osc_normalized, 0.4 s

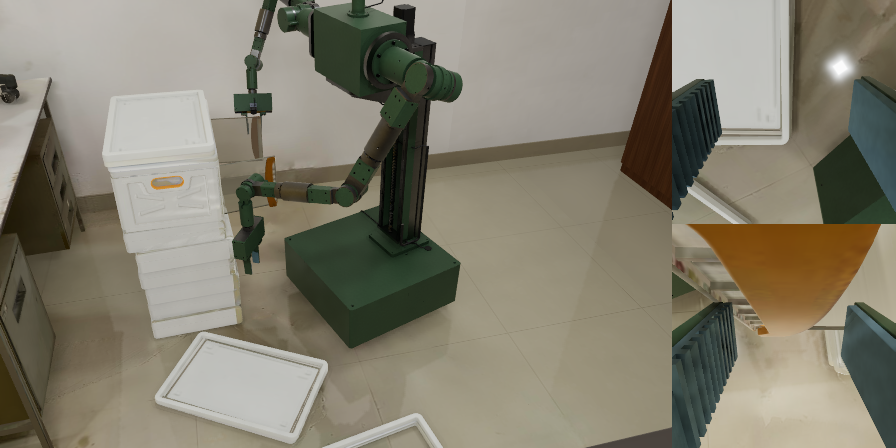R 222 -537 608, 23 45 -87, 92 -39 4, 45. L 521 50 427, -1 0 -100, -75 -66 0, 55. Base. Head -9 49. Camera 1102 1532 1666, -43 -70 -56, -85 52 0

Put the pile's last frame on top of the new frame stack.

[-0.075, -0.191, 0.041, -0.101, 0.037, -0.008, -0.01, 0.000, 0.000, 0.000, 0.000, 0.000, 0.000, -0.27, 0.000, 0.000, 0.000, 0.000, 0.000]
